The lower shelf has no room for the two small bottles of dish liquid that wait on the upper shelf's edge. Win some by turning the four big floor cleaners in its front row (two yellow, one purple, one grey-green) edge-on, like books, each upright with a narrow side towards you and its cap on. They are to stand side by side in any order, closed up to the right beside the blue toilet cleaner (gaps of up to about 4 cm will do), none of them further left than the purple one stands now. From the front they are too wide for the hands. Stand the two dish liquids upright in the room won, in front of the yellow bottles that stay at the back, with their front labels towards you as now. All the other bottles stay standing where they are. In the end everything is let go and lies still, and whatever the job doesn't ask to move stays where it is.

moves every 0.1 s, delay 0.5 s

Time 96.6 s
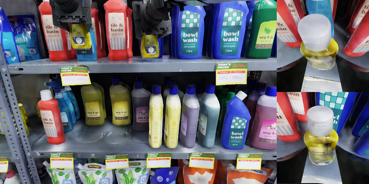C520 R509494394490518598599494511063 L448487391488526596599501512064

R507474493506503505490 L502503499
R507474493506503505490 L501502499
R507474493506503505490 L501503499
R507474493506503505490 L501503499
R507474493506503505490 L502502499
R508476494505503504490 L501502499
R509479495504503504490 L501502499
R509480495504502504490 L501502500
R508481495503502504490 L501502500
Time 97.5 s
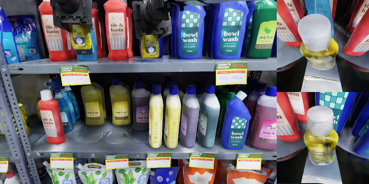C520 R509493394490517598599494511063 L448487391488527596599501512064

R507482495503501503490 L501502499
R507482495503501503490 L501502499
R507483495503501503490 L501502499
R507483495503501503490 L501502499
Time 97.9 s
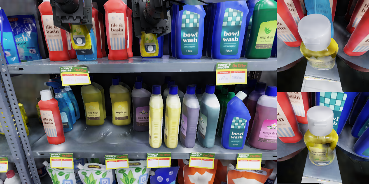C520 R509492394491516598599495510063 L448487391488527596599501512064

R505483480503501503490 L500502484
R503483465503501503490 L498502470
R501484453503501503490 L496501457
R505486463502502503490 L491498463
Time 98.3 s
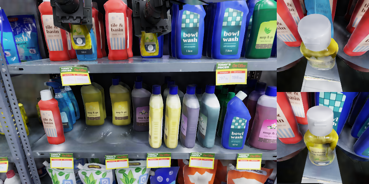C520 R509492394492515598599495509063 L448487391488527596599502512064

R508491466501503503490 L489498464502497499490
R508499464500504501490 L490505464
R504503457500504500490 L492512459
R505502468500503501490 L492509472
R505509472500504501490 L489517476500497499490
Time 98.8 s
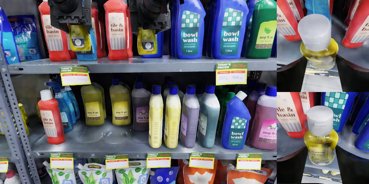C520 R506489384489513599599496512063 L449488383490528596600502510064

R505517473499505500490 L488529478
R502517475500505500490 L491530481
R498523483500504501490 L492533490500499500490
R499528491500505502490 L492538496
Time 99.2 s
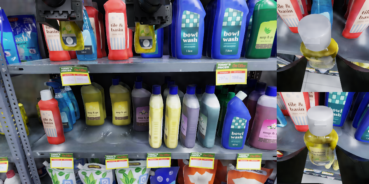C520 R503487372488512599599497512063 L448487370491527596600502509064

R499535494500505501490 L491548497498500501490
R501526496500504500490 L493537499498500502490
R499530497499503499490 L493537500
R496534500499504500490 L492540501499501501490
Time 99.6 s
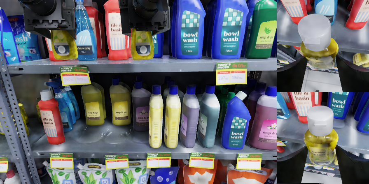C520 R501492363489512599599496511063 L445493363490527596599501510064

R491545500499503499490 L490549500497502502490
R492541500499503497490 L493540500497502503490
R491548501498503495490 L494540500497503503490
R490550501498503496490 L494542501498503502490
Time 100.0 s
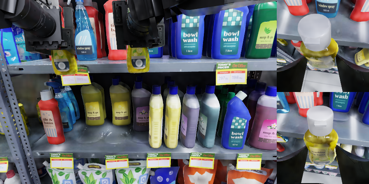C520 R498500362491511599600498509063 L444504362490526596599500510064

R489554501498503496490 L491550500498503503490
R492546500498502496490 L494541500497503503490
R492546500498502496490 L494541499497503503490
R492546501498503497490 L494542500499503502490
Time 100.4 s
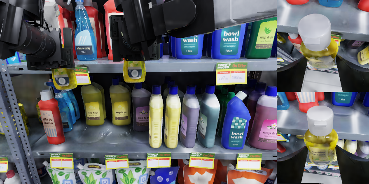C520 R495508361492510599600500508063 L442516362491526596599499510064

R490552500498503496490 L492549499498503502490
R493547500498503495490 L493542499497503503490
R494548499498503495490 L494541499497503503490
R493547500499503497490 L494542500499504502490
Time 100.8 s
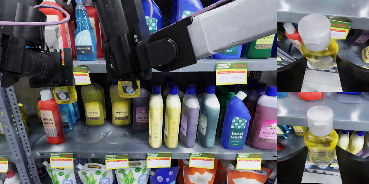C520 R491520362493511599600500507063 L440528363492527596600500509064

R492552500499503497490 L492549499498503502490
R496547499498503495490 L494542497496503503490
R497549499498503495490 L496542500496504503490
R495547500498503497490 L496542504498504502490
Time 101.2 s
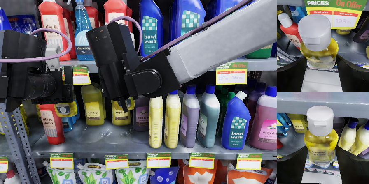C520 R486531362494511599600499506063 L438540363493527596600500508064

R493552499498503497490 L494550504497503502490
R496544499498503496490 L495547499495504504490
R496540503499503498490 L496545504495504504490
R495536508501503500490 L497541511497503503490
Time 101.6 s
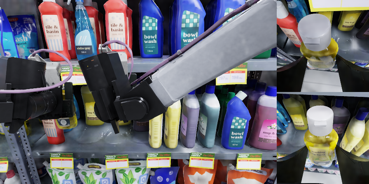C520 R482542363495511599600499505063 L436550363493527596600500507064

R494540512501504500490 L497546516497503503490
R498534511500503497490 L496545505493503504490
R502531518500503497490 L497542506493503504490
R501528525501503498490 L498535513497503502490
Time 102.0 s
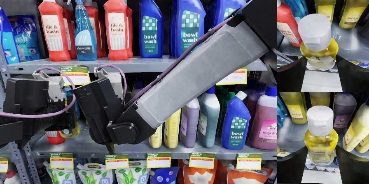C520 R479556363496513599600497505063 L435562366495526596600498506064

R502533532500503497490 L498539520497503502490
R505531526499502495490 L498531513496503503490
R505530528499501495490 L499518521499503502490
R501525533 L500510530501503501490
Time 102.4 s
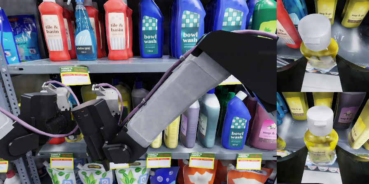C520 R475567364496513599600499504063 L435572373494526597600499506064

R499526539501500498490 L499511539502503501490
R503523530500500496490 L499508524501503501490
R505520532499500495490 L499507521500503501490
R502514536500499496490 L499506524500503501490
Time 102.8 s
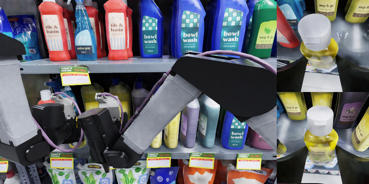C520 R475575371498512599600499502063 L434583378494528596600500507064

R499510542 L498508530
R503510535500499497490 L497509521499503502490
R505515530499499496490 L498514510498503502490
R503518524499499496490 L498517504497503502490
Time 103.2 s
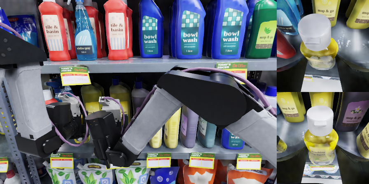C520 R474581381499510599600500501063 L434586390494526596600500506064

R501519521498499497490 L498519502497502501490
R503519518498499496490 L497514502
R504518514498499497490 L497507501
R505518511498500497490 L497503500
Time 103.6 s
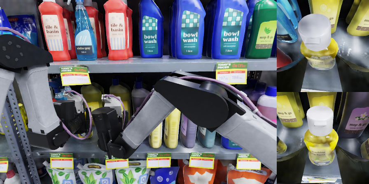C520 R474582391499509600600500501063 L434587399494525597600499506064

R505518508498500497490 L498500499
R505518507498500497490 L498500499
R505519507498500498490 L497501498
R505518507 L497501498
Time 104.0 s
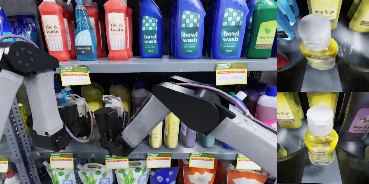C520 R473586397499510600600500502063 L434593401495528596600500505064

R506516507 L497501498
R506512507 L497501498
R506509507 L497501498
R506509507 L497501498
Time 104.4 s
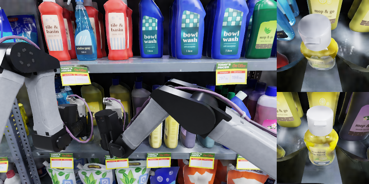C520 R473589398498510599600499502063 L434593401495528596600500505064

R506509507 L497501498
R506509507 L497501498
R506509507 L498502498
R506509507 L499503497
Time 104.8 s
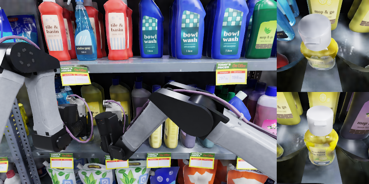C520 R473591398498511599600498502063 L434593401495528596600500505064

R506509505 L500504496
R505508503 L499503497
R503508500 L499503497
R502508499 L499503497
R502508499 L499503497
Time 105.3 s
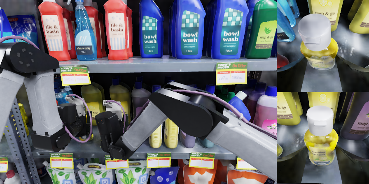C520 R473591398498511599600498502063 L434592401495527596600500505064

R502508499 L499503497
R502508499 L499503496
R502508499 L499503497
R502508499 L499503497
R502508499 L499503497
R502507499 L499503497
R502507499 L499503497
R502507499 L499503497
R502507499 L499502497
R502507499 L499501498
R502507499
R502507499
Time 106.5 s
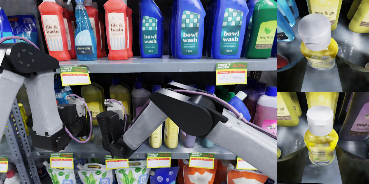C520 R474591400498511599600499502063 L434593401496527596600500504064

R502507499
R502506499499500498525 L500500499500500500524
R502506499499500498525 L500500500500500500524
R502506499499500499522 L500500500500500500521
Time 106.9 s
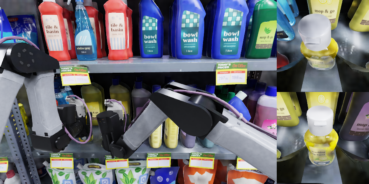C520 R474591400498511599600499502063 L434593401496528596600500504064

R500497500 L500503498
R497489500 L500503498
R497489499 L500503498
R497489499 L500503498
R497488494 L500503493
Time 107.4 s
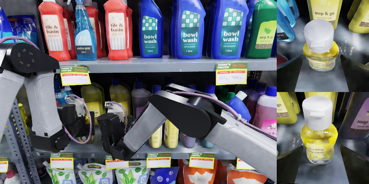C520 R474594400499512599600497502086 L434592401496526597600500504086

R497487488 L500502487
R498486478 L501500479
R498481472 L502496474
R496473462 L503491468499500500500
R493461456503501504500 L505489462498500500500
R490451461505501507500 L505489467
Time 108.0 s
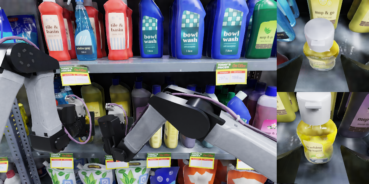C520 R475596400499513599600496501086 L433593400496527596600500504086

R489436459506501508500 L504479464
R493429455505502507500 L503469458
R495437467504502507500 L502472471502498498500
R495432465504502507500 L501466472503497497500
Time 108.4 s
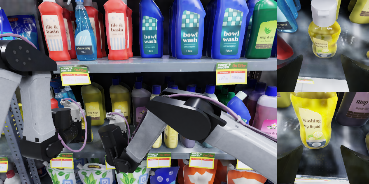C520 R478603391499517599600491502086 L433593390497529595600501503086

R499431460503503506500 L501468462497497499500
R500442467503503505500 L502468471501498498500
R496450479504502508500 L501472493508497495500
R500465490503502506500 L499498498501497498500
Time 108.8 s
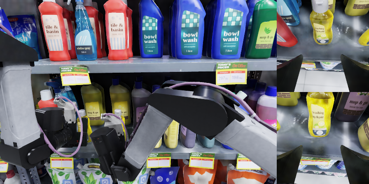C520 R476594378498515599600492504086 L434586377498530595600502502086

R504474494502502504500 L499508496497498500500
R503474495502502504500 L500505497
R502474495502501504500 L500505496
R502473495502501504500 L501505497
